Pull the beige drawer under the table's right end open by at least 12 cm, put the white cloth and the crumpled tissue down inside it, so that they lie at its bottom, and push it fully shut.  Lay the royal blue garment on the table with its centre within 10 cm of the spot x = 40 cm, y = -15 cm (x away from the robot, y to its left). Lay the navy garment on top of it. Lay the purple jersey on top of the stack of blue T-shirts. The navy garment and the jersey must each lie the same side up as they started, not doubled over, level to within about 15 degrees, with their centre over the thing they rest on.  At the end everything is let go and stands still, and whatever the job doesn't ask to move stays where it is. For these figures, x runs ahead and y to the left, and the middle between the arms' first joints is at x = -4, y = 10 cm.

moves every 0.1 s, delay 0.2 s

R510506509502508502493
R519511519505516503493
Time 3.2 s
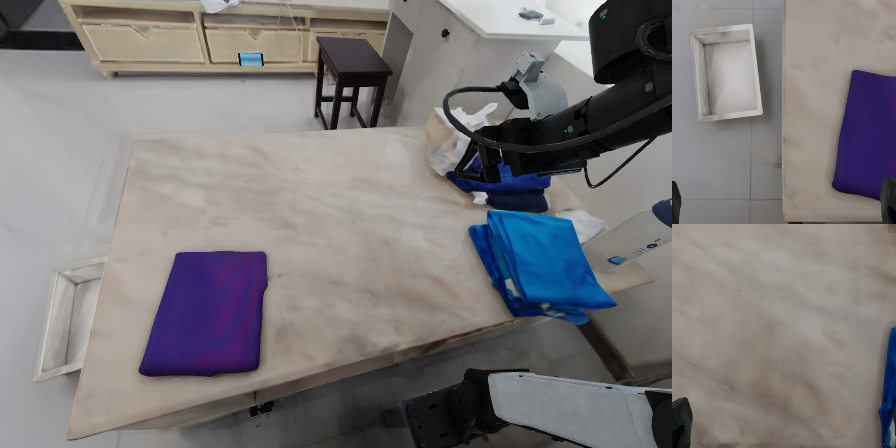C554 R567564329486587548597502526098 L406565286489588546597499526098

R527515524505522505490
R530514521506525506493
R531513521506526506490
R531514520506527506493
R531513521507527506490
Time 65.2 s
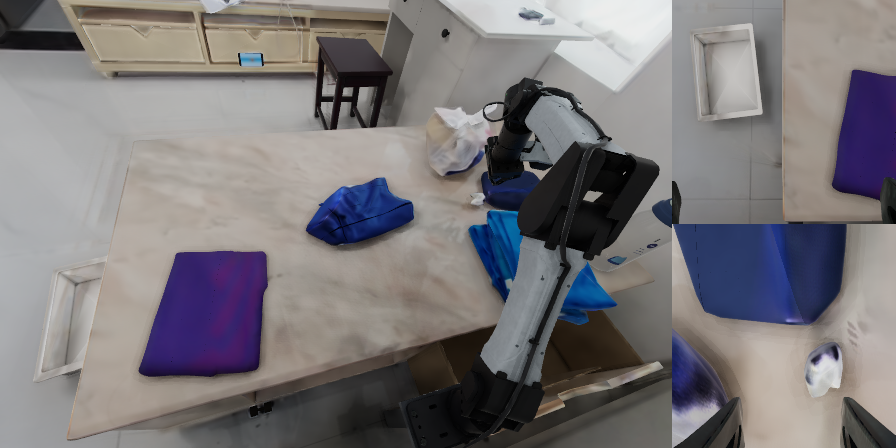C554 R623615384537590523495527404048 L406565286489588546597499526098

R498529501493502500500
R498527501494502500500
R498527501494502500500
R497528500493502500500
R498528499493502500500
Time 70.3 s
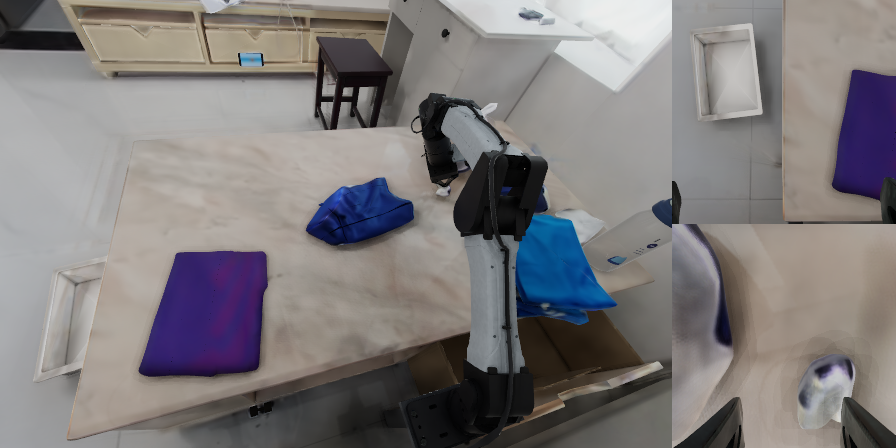C554 R597630393553583517504518402048 L406565286489588546597499526098

R501507497498500500500
R503514495497501500500
R504520492495501500500
R505522492495501500500
R506519494496501500500
R506516496
R506513498498501500500
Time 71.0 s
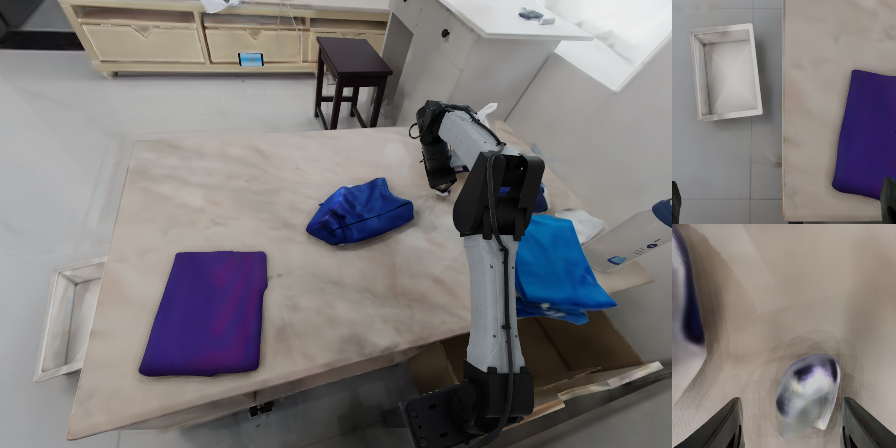C554 R597634390553584513503513401048 L406565286489588546597499526098

R506512498
R507510499498501500500
R508509499
R509508500498500500500
R509505500499500500495
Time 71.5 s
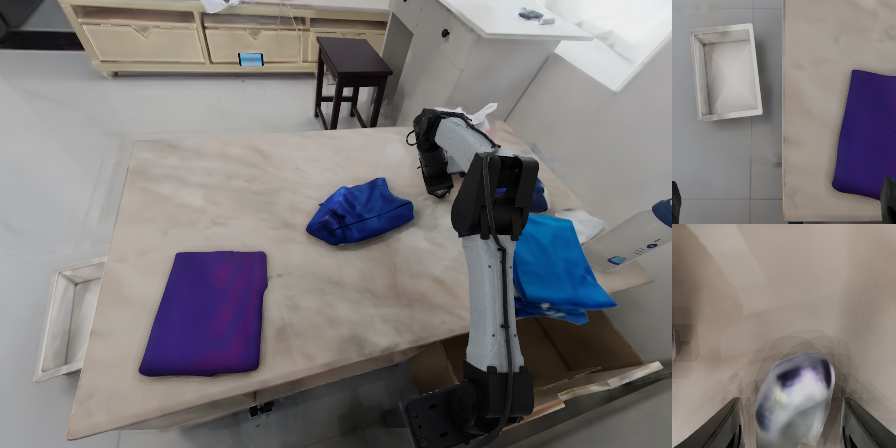C554 R597639389553584511503510401048 L406565286489588546597499526098

R508503501500501500495
R507502501500500500494
R507502501500500500494
R507502501500500500494
R507502501500500500494
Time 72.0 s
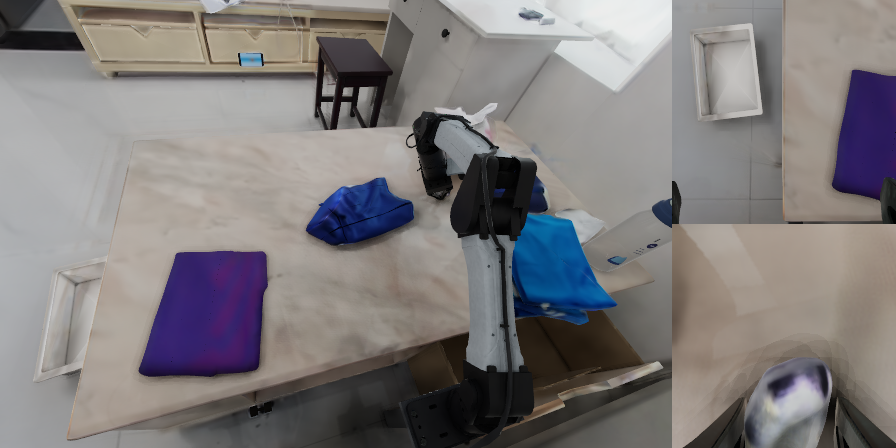C554 R597640389553584510503509400042 L406565286489588546597499526098

R505502501500500500494
R503502500499500500494
R500501500500500500494
R500501501500500500494
R499501501500500501494
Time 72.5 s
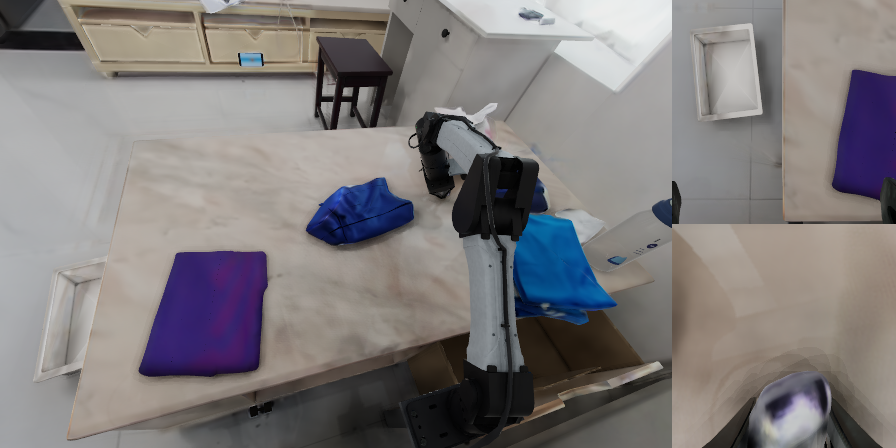C554 R599640389553584509503509400031 L406565286489588546597499526098

R499501501500500501494
R499501501500500501494
R499501500500500501495
R499501500500500501495
R499501499500500501507
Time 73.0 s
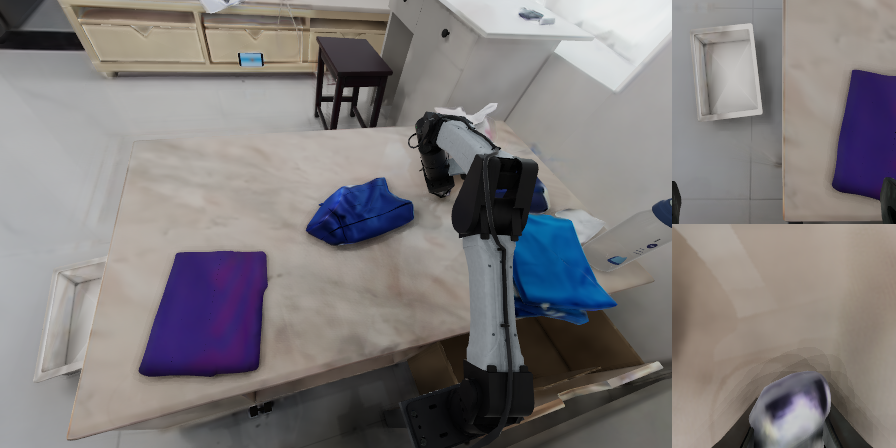C554 R599641389553584510503509400026 L406565286489588546597499526098

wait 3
R499488502502500501500
R499476504505500501500
R499461506508500501500
R499447508511500501500
R499427508516500500500
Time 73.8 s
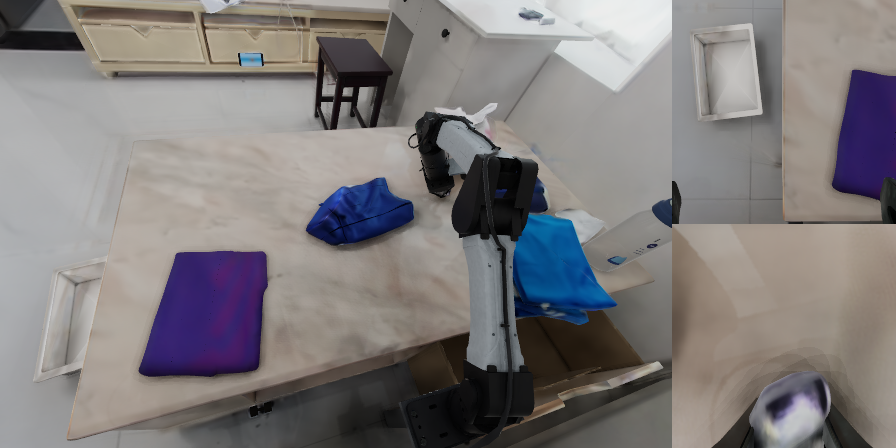C554 R599641389553584510503510401026 L406565286489588546597499526098

R501409509521500499500
R501422506517500499500
R506429489513499500500
R510439472507498501500
R514449460504497502500
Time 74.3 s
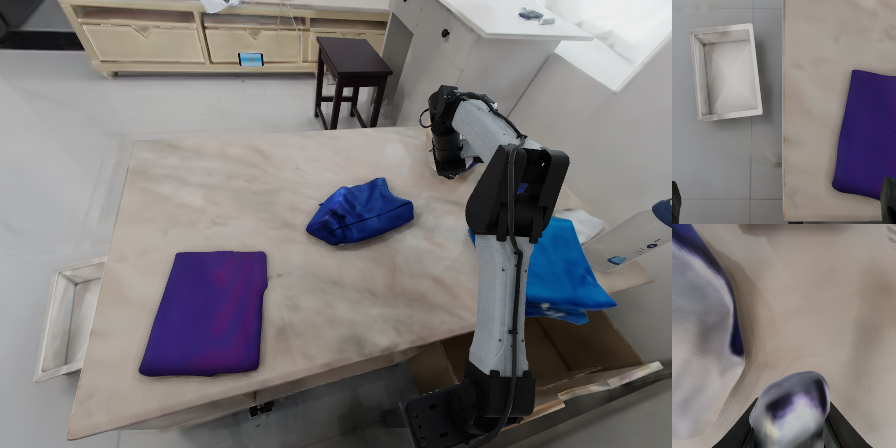C554 R599622392551583522503524403026 L406565286489588546597499526098

R515453460505497502500
R513462459504496502500
R507472470503497501500
R506478470502496501500
R508481466502496501500
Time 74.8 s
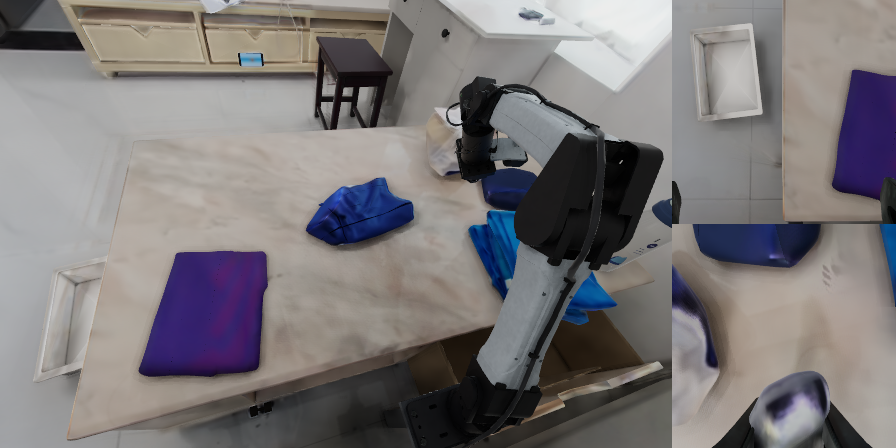C554 R604612376547585524503525403026 L406565286489588546597499526098

R511480459502496502500
R510477470504497501500
R508477470504496501500
R508481466503496501500
R510483459502496501500
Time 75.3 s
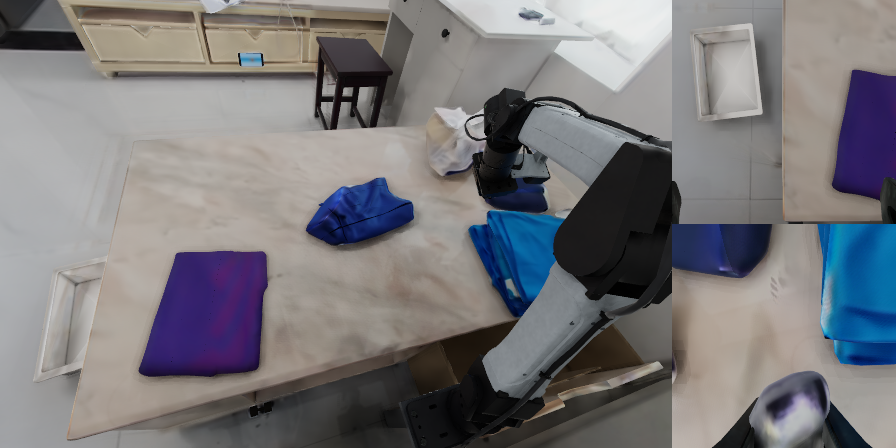C554 R608611362543587523505524403026 L406565286489588546597499526098

R509482471503496500500
R508482471503496500500
R508485467502495501500
R510486459502496501500
R508484470503496500500
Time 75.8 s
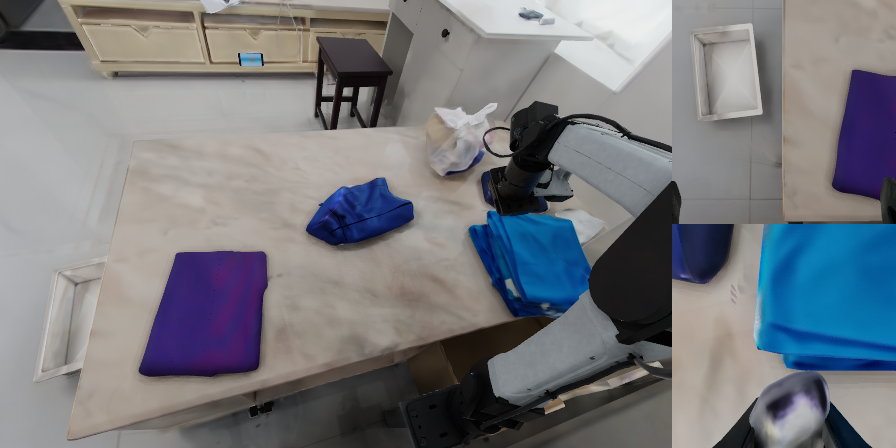C554 R611610348539589523507522403026 L406565286489588546597499526098

R507485471503495500500
R507488467502495501500
R510489460501495501500
R506488471502495500500
R505489469501494501500
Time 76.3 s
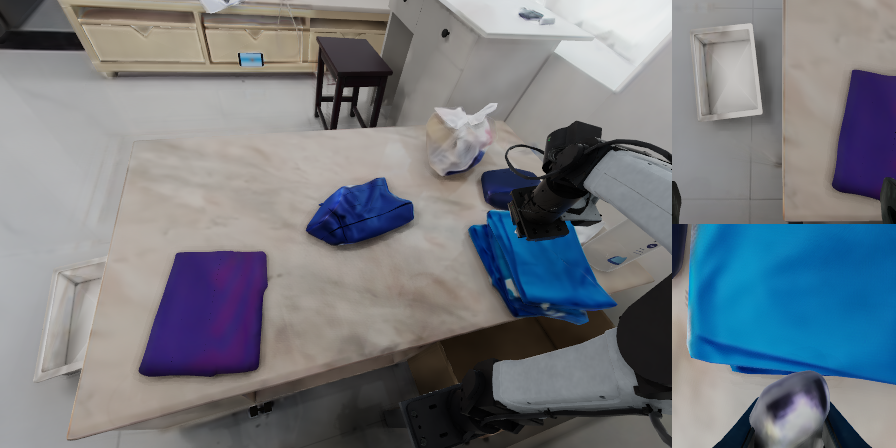C554 R615609335535591523508521403025 L406565286489588546597499526098

R505492464500494502500
R508492457500495502500
R504491469501494500500
R503493469501493500500
R504495465500493501500
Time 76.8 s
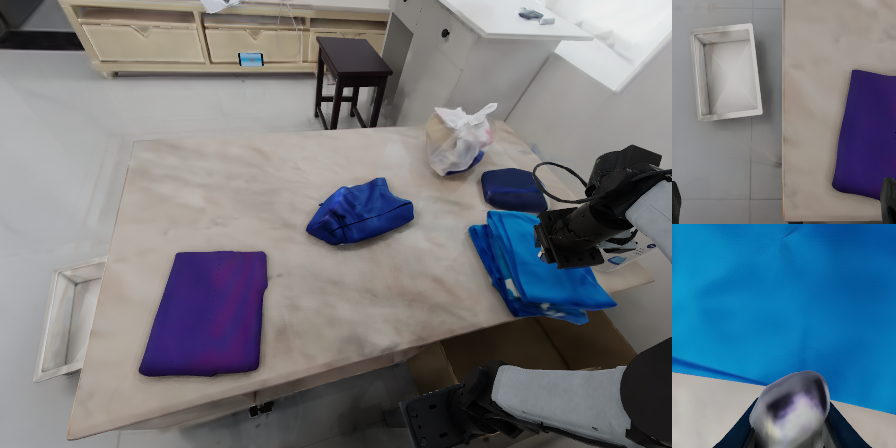C554 R621607319531592523509521403025 L406565286489588546597499526098

R506495457499494502500
R503494470500493500500
R502498471500492501500
R502501467500492502500
R504503460499492502500
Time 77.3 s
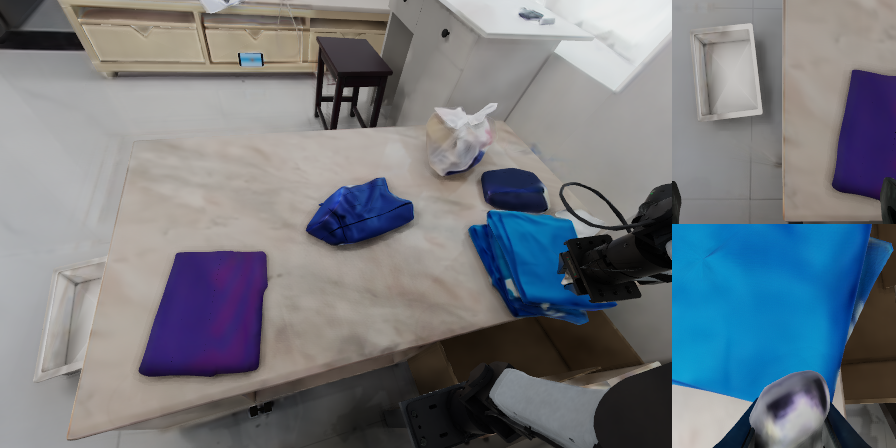C554 R625607305527594523511520403025 L406565286489588546597499526098

R501500473500491500500
R500503474500490501500
R500508470500490502500
R502512464499491502500
R499507476500491501500
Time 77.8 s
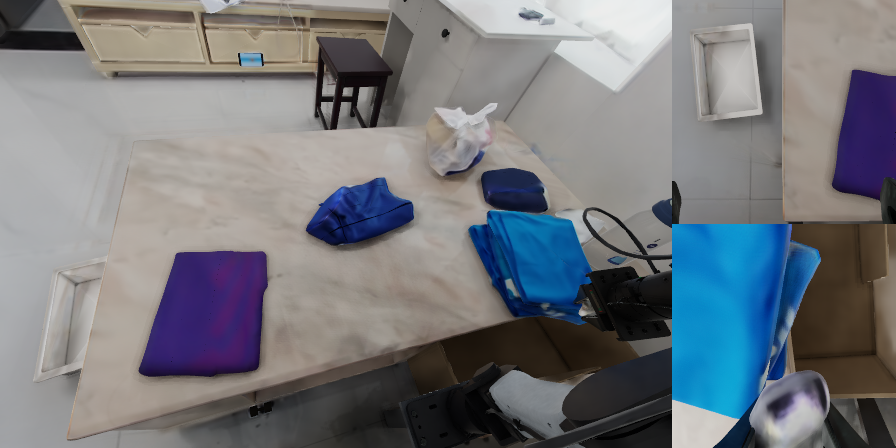C554 R628610293522595521513519403025 L406565286489588546597499526098

R499514482500490501500
R499523484500491501500
R501533481499492502500
R500523488499493501500
R499525497500493500500
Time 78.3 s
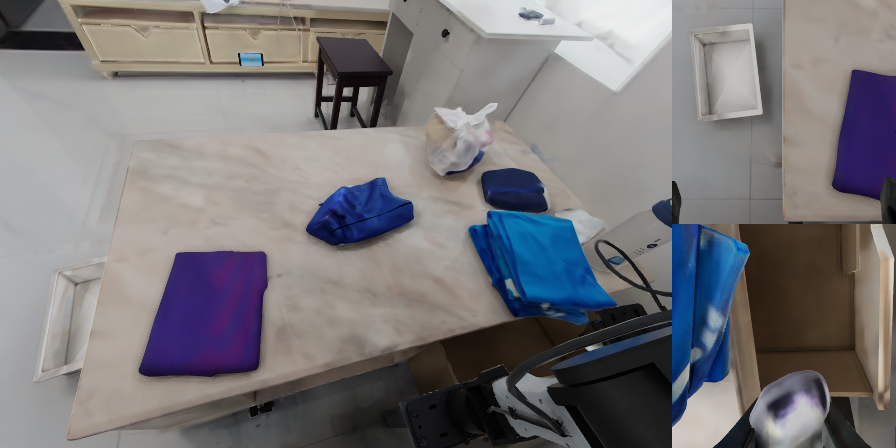C554 R630619279516597520517518403025 L406565286489588546597499526098

R501529504501494499500
R498538504500496501500
R496528503
R496528504
R499531507
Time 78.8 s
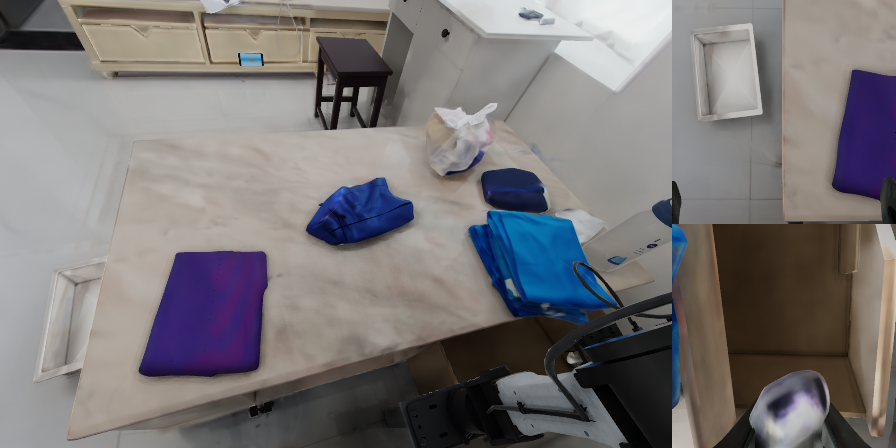C554 R632633277513597520521517404025 L406565286489588546597499526098

R497539507500498501500
R494529506499498503500
R495528505500499502500
R499531507
R497538506502500501500
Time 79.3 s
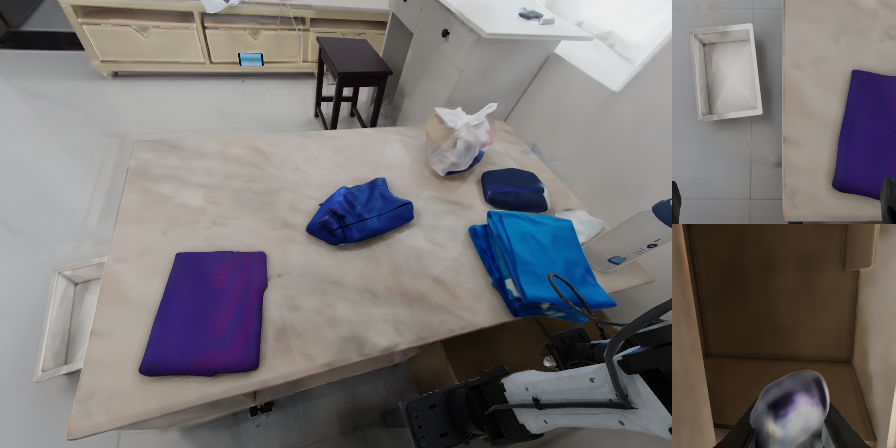C554 R632647279512597520523517404025 L406565286489588546597499526098

R493528505
R494527506
R499530508503500500500
R497538508503500501500
R492528505502500503500
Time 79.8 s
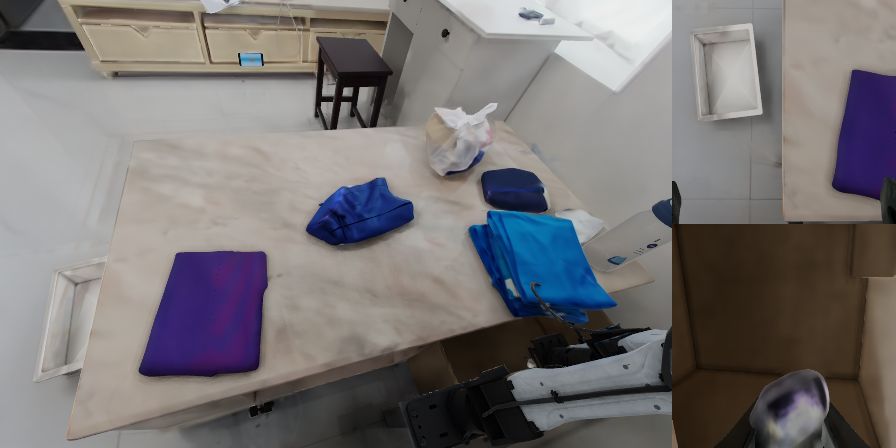C554 R633659280513597521524518405025 L406565286489588546597499526098

R495527506502501503500
R502530509503501500500
R504537510503500500500
R504525509
R512522511504501497500
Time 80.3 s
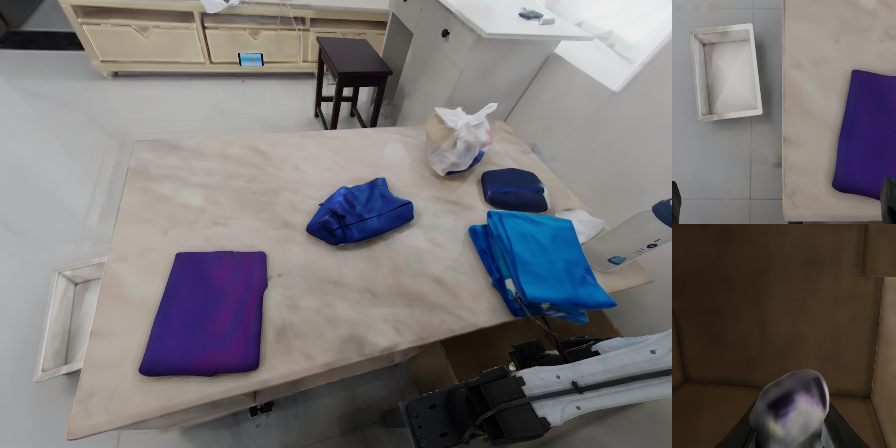C554 R633677281511597523523520405025 L406565286489588546597499526098

R520525514505501494500
R521532514505502494500
R513523511504501496500
R514522511504501496500
R520525513505501494500
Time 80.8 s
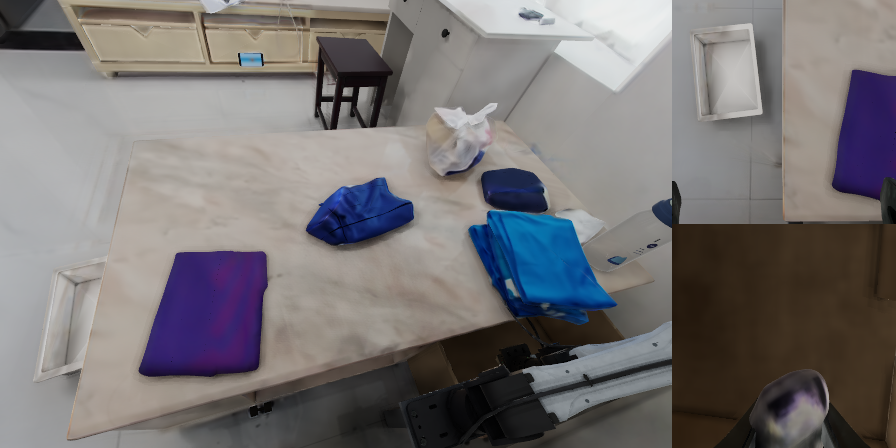C554 R637690283516595526523522405025 L406565286489588546597499526098

R524532514506502494500
R516523511504502496500
R518521511505502495500
R525522512505502493500
R529528513506503492500
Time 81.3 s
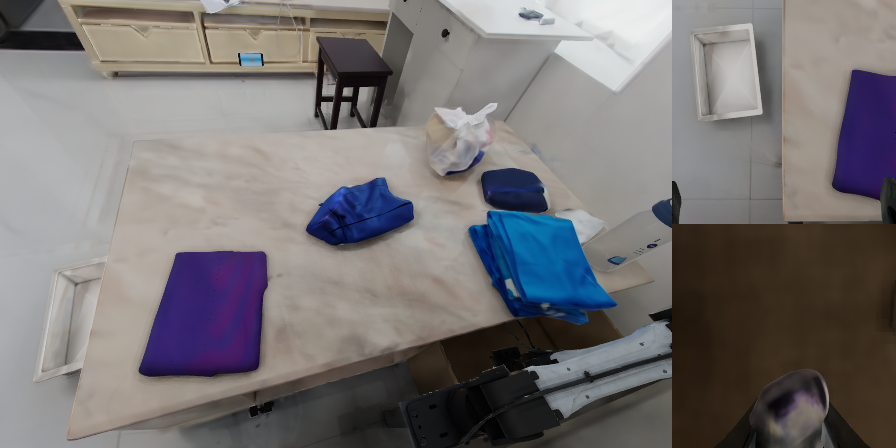C554 R643704286522593530523525406025 L406565286489588546597499526098

R521520511504502495500
R523518511504503494500
R532518512505503491500
R536522512505504490500
R525517509504503493500
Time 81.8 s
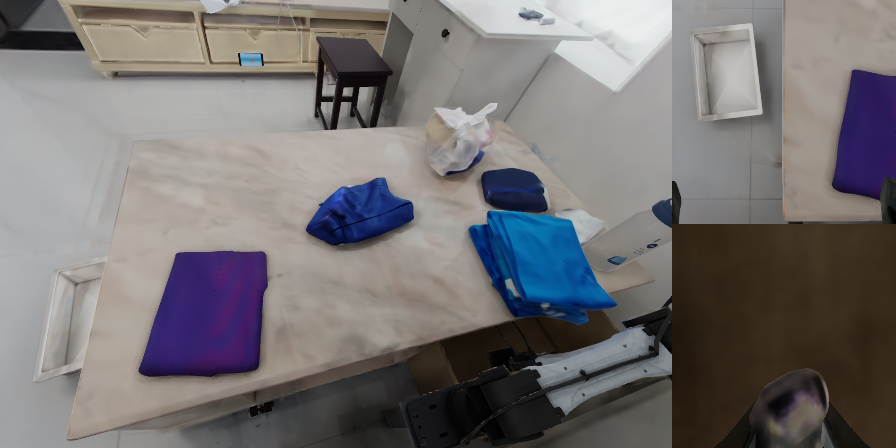C554 R651715289531589534524527407025 L406565286489588546597499526098

R522514507504503494500
R522511507504503494500
R522510507504503494500
R519507506503503495500
R517505506503503496500
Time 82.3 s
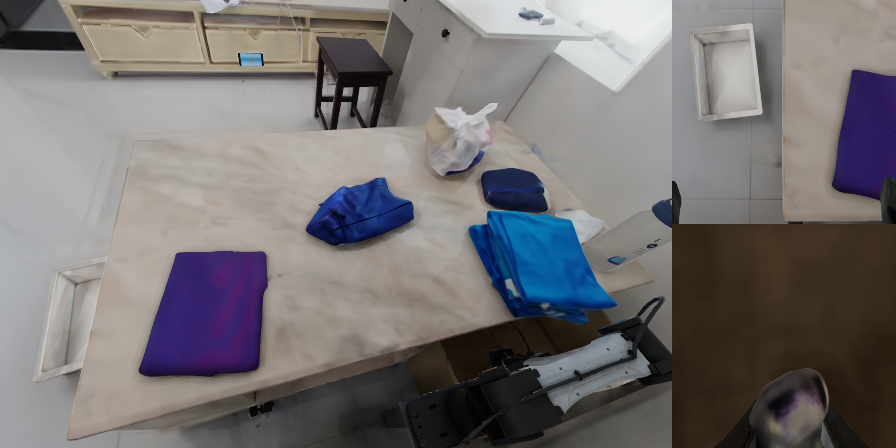C554 R659724292539585536524528407025 L406565286489588546597499526098

R517503505503503496500
R516502505502502496500
R515501504502502496500
R514501504502502496500
R514501504502502496500
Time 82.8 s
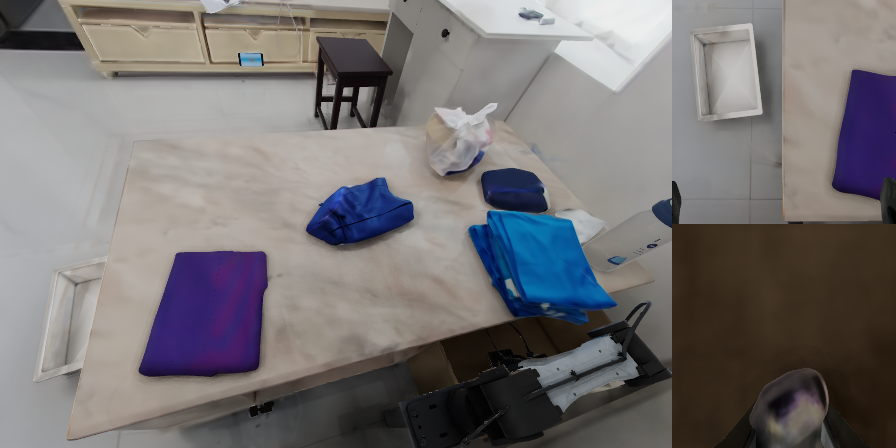C554 R663729293543582537524530407024 L406565286489588546597499526098

R512500503502502497500
R511497503501502498531
R510495503501502498531
R510494503501502498516
R510495503501502498500
